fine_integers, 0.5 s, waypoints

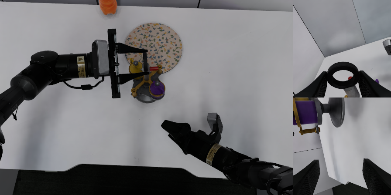R 261 -88 110, 50 76 -42, -23 -35 -91, 60. L 394 -6 259, 16 -98 -14, -92 -9 -39, 45. Camera 104 -28 872, 31 1 -95, 4 -100 0
26085,-8782,10972,-19380,5823,-3736,5955,39379,-645,25861,12244,-15624,15141,4523

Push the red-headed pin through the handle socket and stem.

26085,-8793,10969,-19376,5842,-3743,5952,50402,-1970,24878,15144,-14790,16297,0
